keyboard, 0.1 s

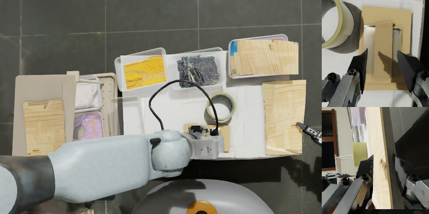R 312 907 -46, -82 20 54, 17 98 -12, 25. L 21 852 -87, 30 95 2, 4 1 -100, 38. Camera 910, -15 99 1, 99 15 0

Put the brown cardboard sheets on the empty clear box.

R> d1 w1 x14 L> a13 r11 w2 q2 l1
